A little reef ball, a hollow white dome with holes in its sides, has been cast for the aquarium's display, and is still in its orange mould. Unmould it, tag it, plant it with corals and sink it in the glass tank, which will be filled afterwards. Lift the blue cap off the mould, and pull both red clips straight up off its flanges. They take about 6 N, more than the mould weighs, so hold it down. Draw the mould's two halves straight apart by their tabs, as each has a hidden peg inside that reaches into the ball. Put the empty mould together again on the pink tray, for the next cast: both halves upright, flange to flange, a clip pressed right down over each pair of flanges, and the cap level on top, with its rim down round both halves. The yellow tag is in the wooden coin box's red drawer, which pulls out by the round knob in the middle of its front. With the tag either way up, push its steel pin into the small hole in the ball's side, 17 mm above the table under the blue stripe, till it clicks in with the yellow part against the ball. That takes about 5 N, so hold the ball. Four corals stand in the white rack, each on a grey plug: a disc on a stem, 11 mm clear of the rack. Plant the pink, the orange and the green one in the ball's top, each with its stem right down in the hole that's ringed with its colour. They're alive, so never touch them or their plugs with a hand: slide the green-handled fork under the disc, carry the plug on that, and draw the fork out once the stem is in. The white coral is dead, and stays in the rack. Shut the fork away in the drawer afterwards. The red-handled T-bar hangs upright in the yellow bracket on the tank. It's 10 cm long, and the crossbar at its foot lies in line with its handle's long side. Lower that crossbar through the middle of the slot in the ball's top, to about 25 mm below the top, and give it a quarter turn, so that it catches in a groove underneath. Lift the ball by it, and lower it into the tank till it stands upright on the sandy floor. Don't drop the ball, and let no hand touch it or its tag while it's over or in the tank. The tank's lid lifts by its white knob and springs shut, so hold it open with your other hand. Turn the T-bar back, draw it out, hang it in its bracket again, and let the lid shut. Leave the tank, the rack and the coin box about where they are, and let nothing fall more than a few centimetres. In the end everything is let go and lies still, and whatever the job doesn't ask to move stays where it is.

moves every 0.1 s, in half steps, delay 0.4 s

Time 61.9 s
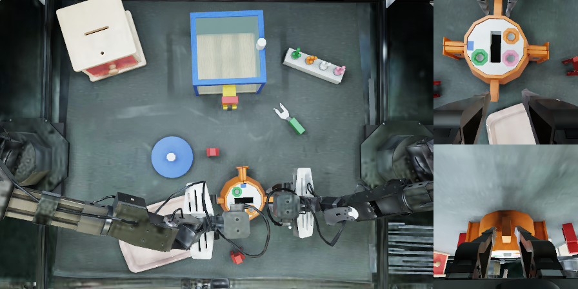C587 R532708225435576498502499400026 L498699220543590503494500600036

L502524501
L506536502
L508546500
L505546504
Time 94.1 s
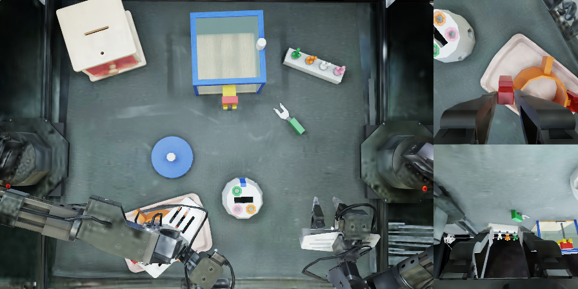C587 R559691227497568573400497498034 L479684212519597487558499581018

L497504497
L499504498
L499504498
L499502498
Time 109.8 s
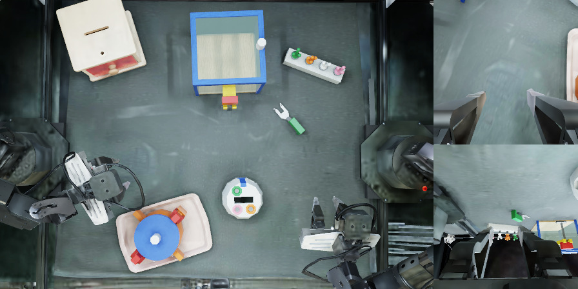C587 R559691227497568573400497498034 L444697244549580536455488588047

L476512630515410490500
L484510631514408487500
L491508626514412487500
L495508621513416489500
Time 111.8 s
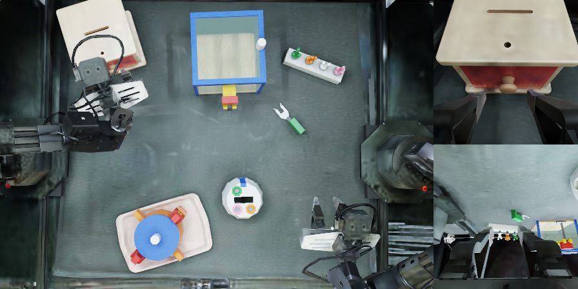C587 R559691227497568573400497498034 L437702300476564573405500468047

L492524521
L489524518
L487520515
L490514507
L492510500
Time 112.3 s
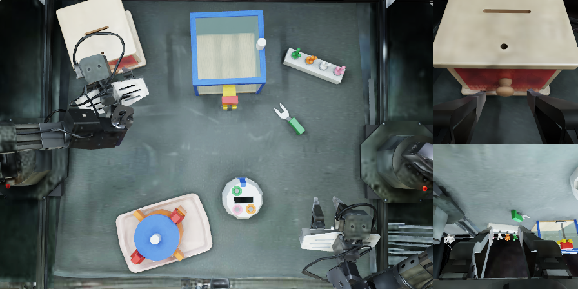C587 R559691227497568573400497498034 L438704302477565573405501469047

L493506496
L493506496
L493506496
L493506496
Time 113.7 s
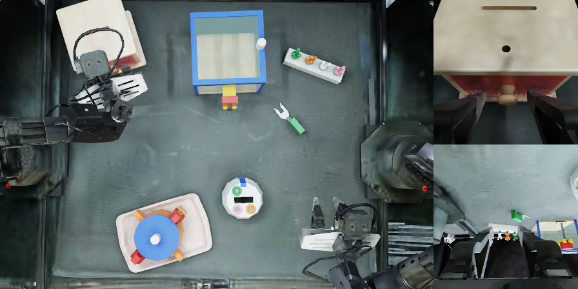C587 R559691227497568573400497498034 L436707305476565572405500469041

L500498500501500498478
L505498489
L508498479
L517498453
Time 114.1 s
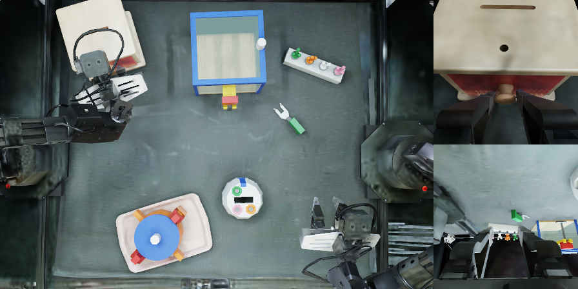C587 R559691227497568573400497498034 L436707305477565573405500469023

L525498434
L528498423
L530500421
L531500428
L527500433
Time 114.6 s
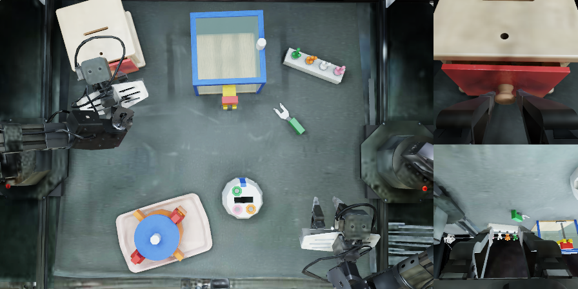C587 R559691227497568573400497498034 L437707300477565573405500470023

L524498451
L519500464
L514500481
L511498491
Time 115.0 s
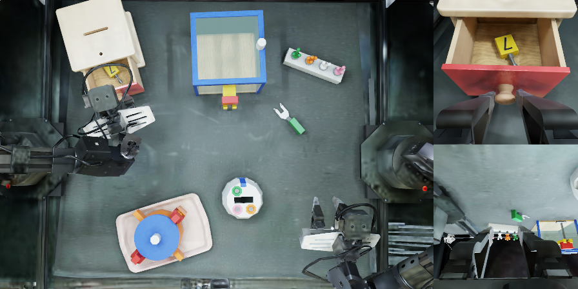C587 R559691227497568573400497498034 L441707288477565573405500470023

L509498496
L509500498
L506498500
L509500498
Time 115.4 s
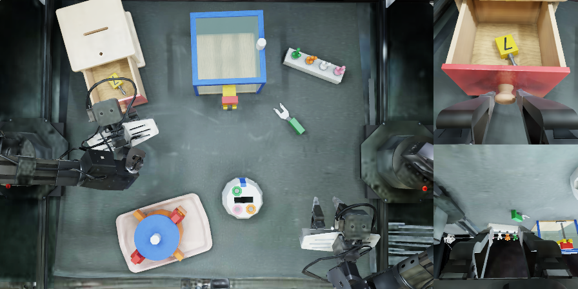C587 R559691227497568573400497498034 L443707281477565572405500470023

L506498500
L506498500
L504498501
hold
hold
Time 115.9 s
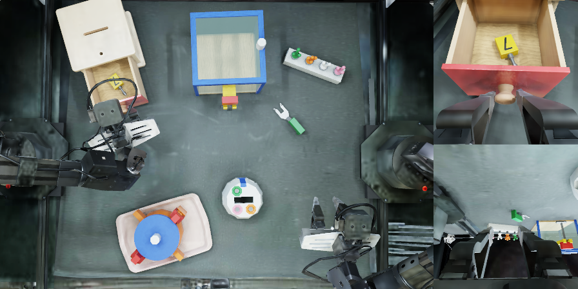C587 R559691227497568573400497498034 L443707280477565572405500469023

L502500501500502500514
L502500501500502500514
L500500500499500502512
hold
L496502499
L494504498
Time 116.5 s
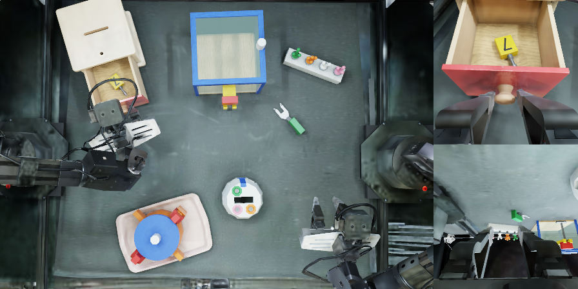C587 R559691227497568573400497498034 L444707281477565573405501469029

L496504499
L500492492
L503482482
L509452476
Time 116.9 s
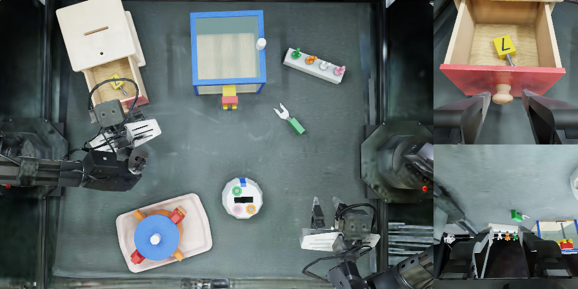C587 R559691227497568573400497498034 L445706280477565573405502469035

L510426472
L505398491492496492500
L497382512481490486500
L491398533471482479500
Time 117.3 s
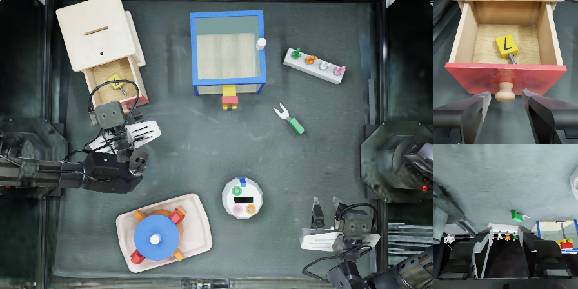C587 R559691227497568573400497498034 L444705279476565572405499469036

L485420548465474476500
L484470556458472474500
L486506558454472470500
L486544563451470467500
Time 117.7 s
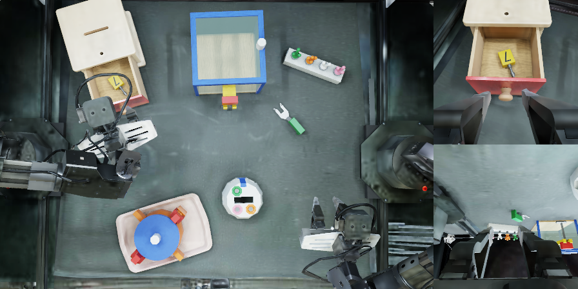C587 R559691227497568573400497498034 L445688277477571567406500467036

L488564563451468467500
L488560551461474475500
L490548535470480481500
L498526514484490489500
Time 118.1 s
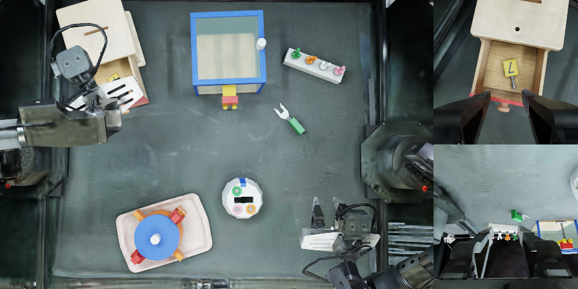C587 R559691227497568573400497498034 L442684287479588542412501452036

L499514504493496496500
L500508500
L498506499
L498506499
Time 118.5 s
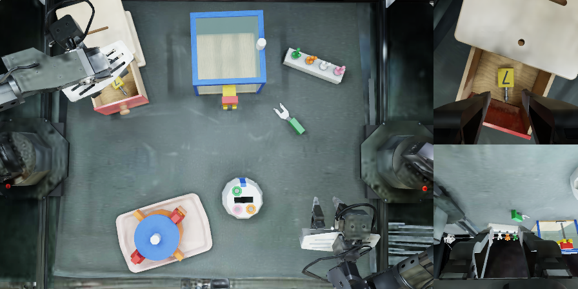C587 R559691227497568573400497498034 L440692296488598518420501440036

L498504499
L500504500
hold
hold
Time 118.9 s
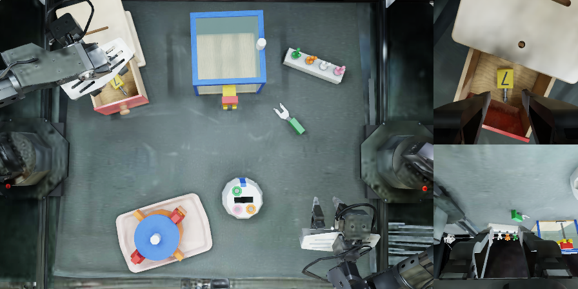C587 R559691227497568573400497498034 L440693296489598517420501440036

hold
hold
L498512501
L497522503
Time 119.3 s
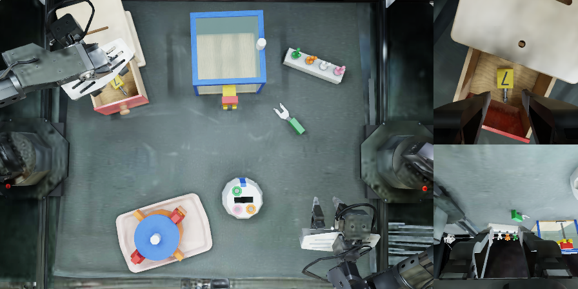C587 R559691227497568573400497498034 L440693296489598516420501440036

L496534507
L495542509
L496542507
L496540507
L496532507
L496526507
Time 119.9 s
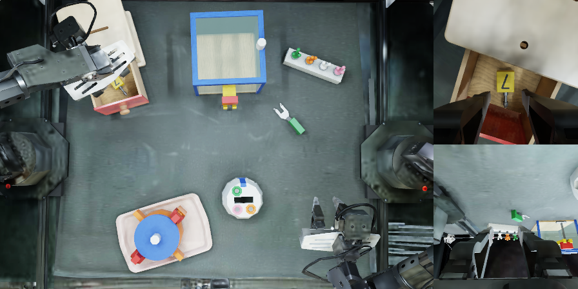C587 R559691227497568573400497498034 L440697296489598516420501440036

L499514504
L499506502
hold
hold
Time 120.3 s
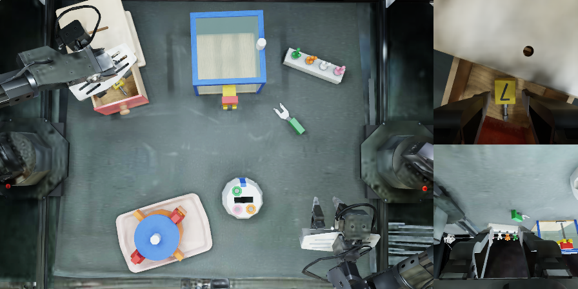C587 R559691227497568573400497498034 L439704297489598516420501440036

hold
R500500500499498502516 L499500502500498500464
R500500500500498500516 L499500502500498500464
R501500498500498500509 L500500500500498500476
L500500500500498500476
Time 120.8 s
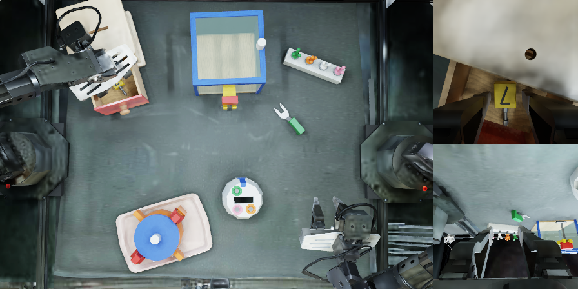C587 R559691227497568573400497498034 L439706297489598516420501440036

L501500502500500500476
hold
R488494497 L500488500
R477488492 L500474500
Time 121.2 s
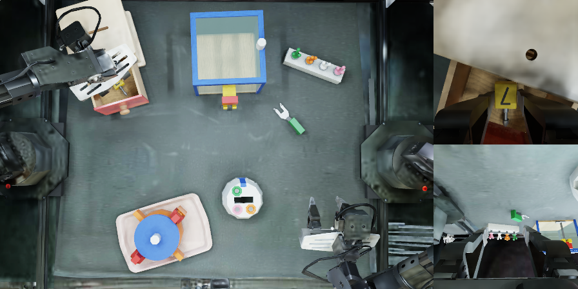C587 R559691227497568573400497498050 L439706297489598516420501440025

R444478476502502501500 L502442501
R418476467 L507412504
R401486462504504501500 L513402499
R395498460 L518404495504504495490
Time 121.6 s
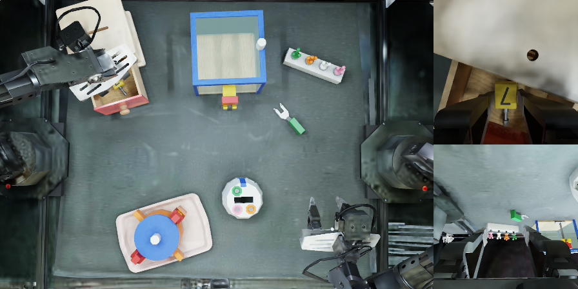C587 R559690227496568573400497497050 L438706297488598516420500439025

R395516458503504503500 L543432479501512496490
R397528459 L566454465501518496490
R403544462501502502500 L601482443501524496490
R406552465501502502500 L624500429501528496490
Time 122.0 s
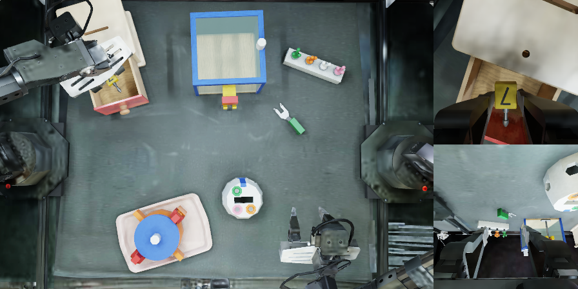C587 R546688220496567574400498497050 L438694297487598515421499438025

R411560469 L637518420501530498490
R417564470501502502500 L642528417501532498490
R436552478 L641540419499530496490
R452538486 L639546421499530496490
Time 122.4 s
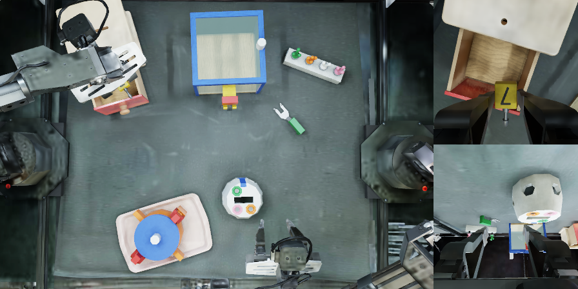C587 R531693214497565576400498497050 L447688292489598516417500444025

R469514493 L637550420501530496490
R480500498 L635552420501528496490
R485492502 L637552420499528496490
R489492503 L636550422500530494490
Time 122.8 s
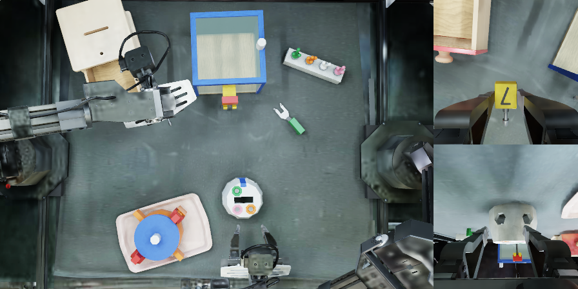C587 R518705208497564577400499497050 L473695277492598518407499463025

R489494503 L627542426499528496490
R491494502 L618532427499528496490
R494496500 L591516443499520496490
R498498501 L564502458500514494490
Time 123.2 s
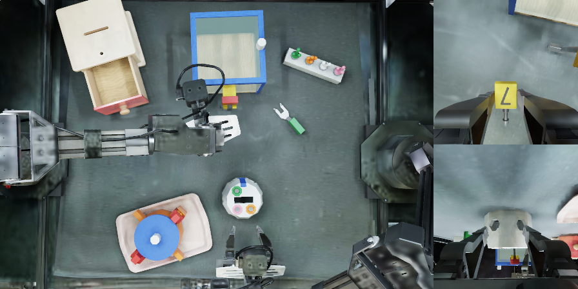C587 R516707207497564577400498497050 L495707263494598519402499478025

L536488475500508494490
L520480487499506496490
L515476490499504496490
L511476491500504494490
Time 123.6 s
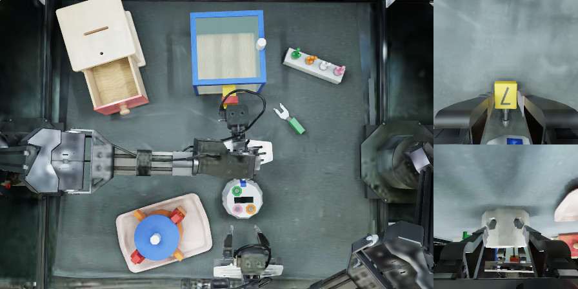C587 R515707208497564577400497498050 L512716253497598519400498491025

L511478491500504494490
L511476491500504494490
L508476492
L508478494
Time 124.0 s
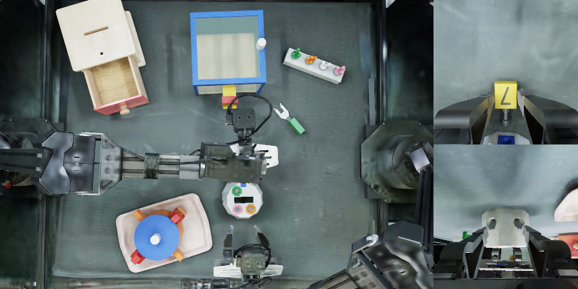C587 R515707208497564577400497498050 L515717252497598519400498492025

L505480497
L504486499
L502490499
hold
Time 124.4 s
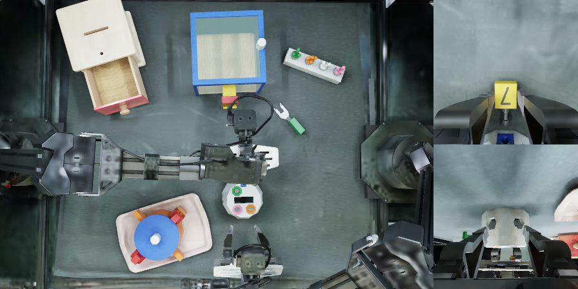C587 R515707208497564577400497498050 L515717251498598519400499494025

hold
hold
hold
hold
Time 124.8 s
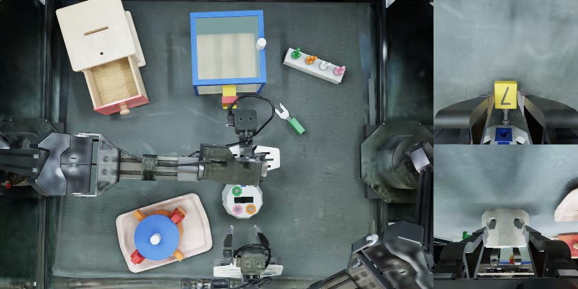C587 R515707208497564577400497498050 L516715251500598519400501494025

R502506509 L501502498
R500512515 L501502498
R500522523 L499502496
R500524529 L500502494
R502524530 L502502494500502500490
R501522527 L501500496
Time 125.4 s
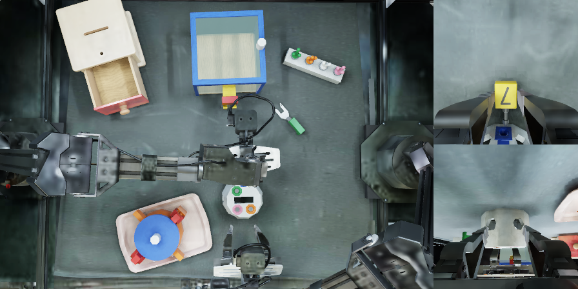C587 R514707208497564576400497498050 L516714251500598519400501494025

R501512517
R502504509
L501500496
L502502494
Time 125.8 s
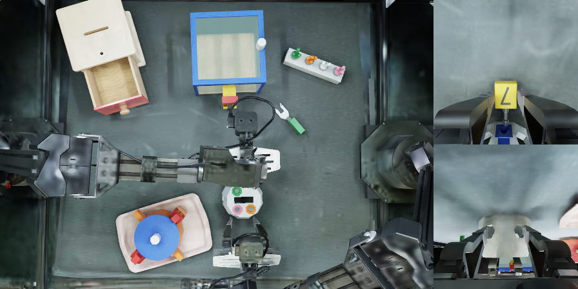C587 R514711212497564576400498498050 L516714250500598519400501495025

R503500505 L500502492
R503500505 L501502488500502500490
R501498504 L499504487
L500502485
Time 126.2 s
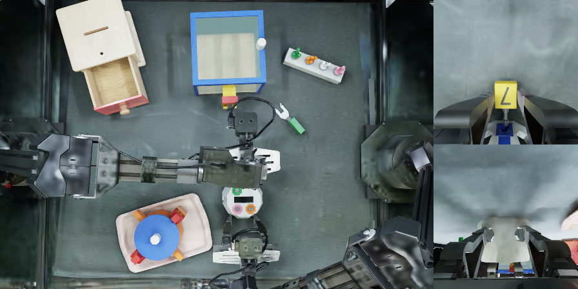C587 R514713214497564576400498498050 L516714249500598519400501495025

L501502482
L501502475
L500502469
L502504465
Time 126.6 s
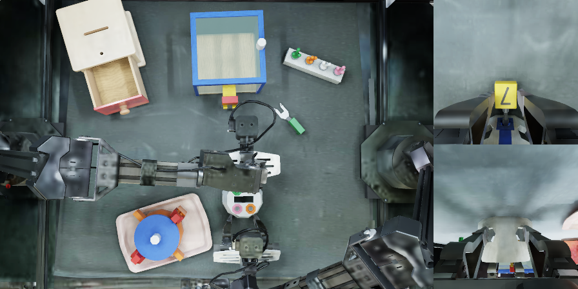C587 R514713214497564577400497498050 L516714247500598519400501496025

L501506473
R501504502 L500508484
R501504504502500499500 L500510479
R500502506 L500510471498502501490
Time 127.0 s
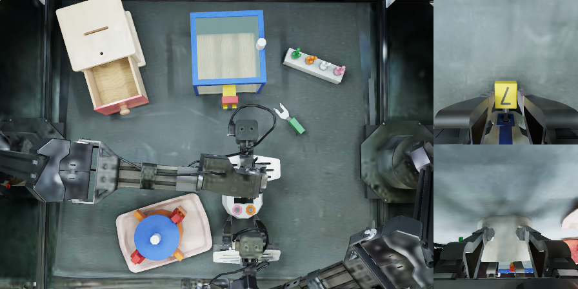C587 R514712214496564576400497498050 L516714245500598520400501496025

R501502513505504497500 L500512463498504501490
R499500518505504497500 L499512458496506501490
R498502522505506497500 L498512456496506501490
R495502526504506499500 L499512452496506501490
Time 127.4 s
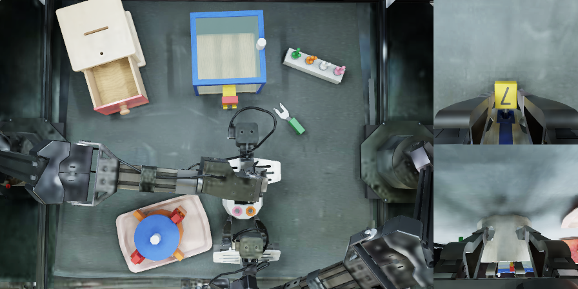C587 R514712214496564576400497498050 L516713244501598520400501496025

R495500526504506499500 L497512443494506500490
R496500530505506497500 L497512437493508502490
R496500530505506497500 L498512439494508500490
R494502529505506497500 L496512439493508502490
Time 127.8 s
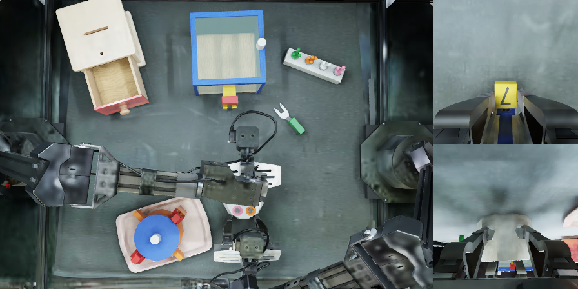C587 R515712215497563577400497498050 L516713242501598519400502497025

R494502529504506499500 L496512439494508500490
R494500529504506499500 L496512439494508500490
R495502524504504499500 L498512449494506500490
R495502517 L497512460496504501490
R496504507502502499500 L498512470498504501490
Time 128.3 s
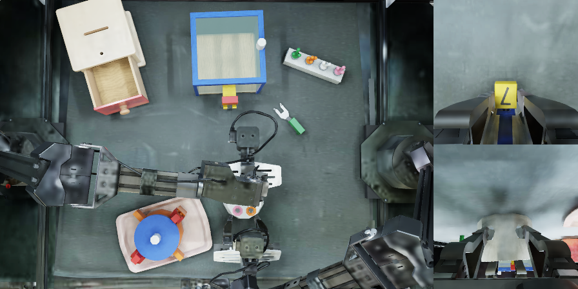C587 R515712215497563577400497498050 L516713242501598519400502497025

R498506499500500500500 L496510484499502502490
R499506498 L496510493499500502490
R498506493498498499500 L496510499501498502490
R498506493 L496512499
R500506494 L499510498
R500506494 L499510496
R498506493 L497512497
R500506494 L499512498
R498506493 L499510498
R500506494 L499510496
R499504496 L499506496
R499502496 L499504498
hold
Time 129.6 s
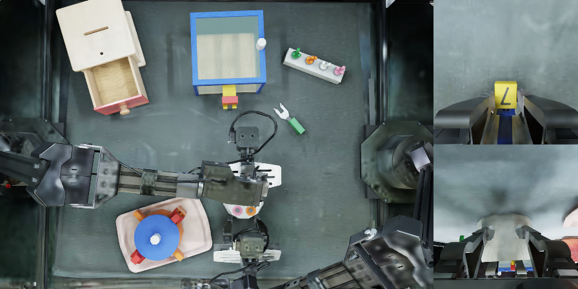C587 R515712215497564577400497498050 L516713242501598520400501496025

hold
hold
hold
hold
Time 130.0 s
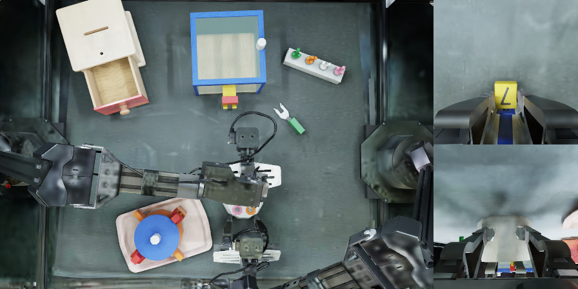C587 R514712214497564577400497498050 L516714242500598520400501496025

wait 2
R500500500500500500495 L500500500500502500514
R499500502500500500495 L501500498500502500512
L498502499500500500509
L498502508
L500502515
L499502512
R501492488 L498492514
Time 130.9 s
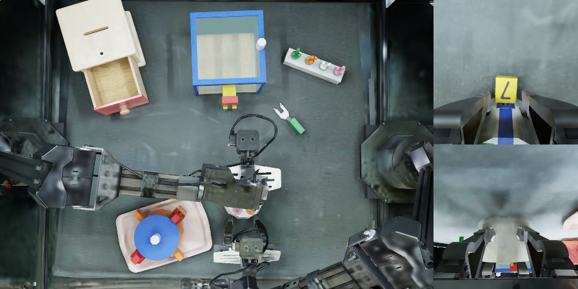C587 R515713214497564577400498498046 L516714240501598520400501497036

R500484477 L498484514499496502500
R508476465 L494464513
R519472455500498500500 L493440510
R549478466498490499500 L473434522
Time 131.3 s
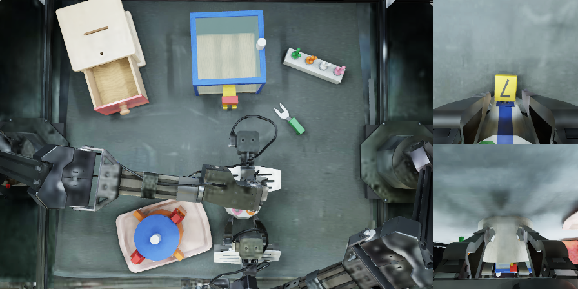C587 R515713214497564577400498498045 L516714240501598519400501497036

R574482481498484499500 L454434531500500494500
R604484508494478498500 L422446542
R624488525492474498500 L401454549
R630490549492468498500 L390456544
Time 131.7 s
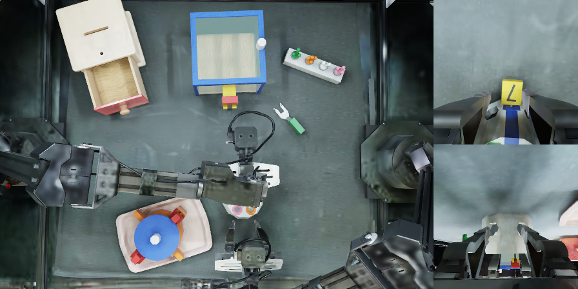C587 R515710210497564577400498498045 L514712242497598520400498495036

R628494563493466496500 L386458536
R610494589491462495500 L383462525
R596496610491460495500 L381464516
R568500634491462495500 L378466505500504500500
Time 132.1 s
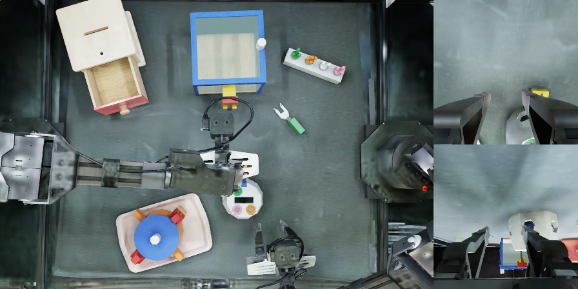C587 R534708211487567574401499484045 L500702248499598519400500494036

R548502647493462494500 L378468499
R522504652495466495500 L379472487
R504504647497472495500 L379474478
R496506632498478493500 L384476467
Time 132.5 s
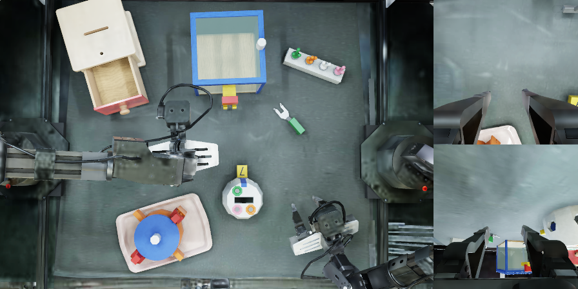C587 R551706223474571565406498465045 L482696252500598519400501494036

R491508612498482493500 L390478463
R494508581499486496500 L417488468
R497510555499490496500 L442496477
R501510527502494494500 L468502487
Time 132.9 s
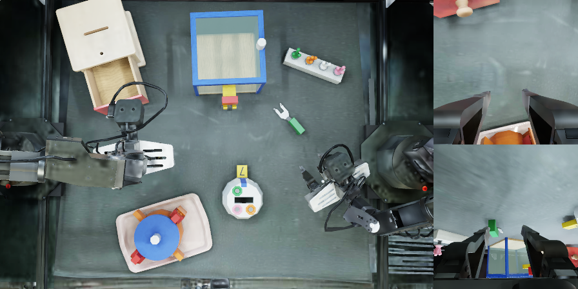C587 R556705247461575554417497444045 L461690251501598519400502495036

R505510512 L485506494
R507512504 L492508498
R508512502 L494508498
R510512503 L497508497
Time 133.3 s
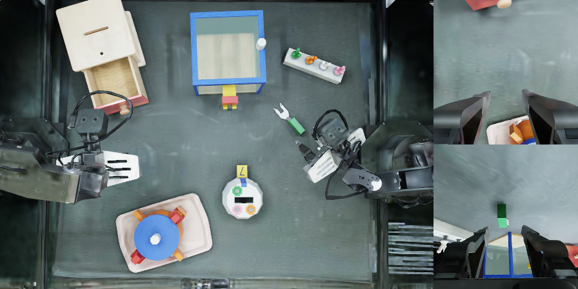C587 R553704264457576549423497437045 L445685246502598519400503496036

R510512503 L497510497
R508508502 L499508498
R506506502 L498508499
R504504501 L498504499
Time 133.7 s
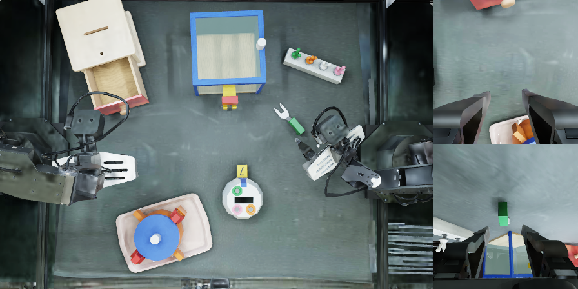C587 R553704265456575549423497436045 L444685246502598519400503496036

R502502501
hold
hold
hold
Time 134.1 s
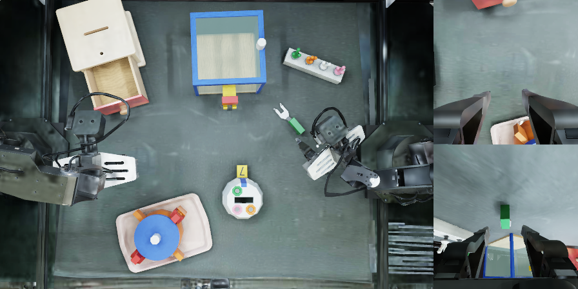C587 R554705265458576549423499436045 L444686246500598519400501496036

R493500509500500500491
R487500517500498500491
R478508525499498502495
R472514527
R473522522
R475524516
